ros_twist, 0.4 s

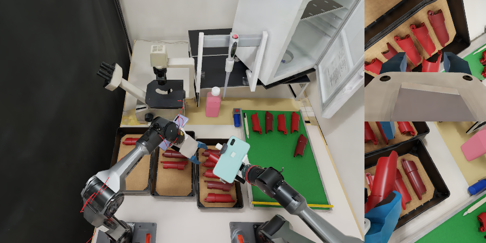R 242 -137 141, 55 30 -78, 78 -51 36, 35. L 281 -34 164, 18 -43 -89, 82 -44 37, 50. Camera -117 25 1007, 56 2 -83, 1 -100 -2

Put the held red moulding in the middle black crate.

right_twist: {linear: {x: -0.005, y: 0.019, z: -0.003}, angular: {x: -0.05, y: 0.01, z: 0.10}}
right_gripper: {position: 0.029}
left_twist: {linear: {x: 0.001, y: -0.002, z: 0.002}, angular: {x: 0.00, y: 0.00, z: -0.01}}
left_gripper: {position: 0.051}
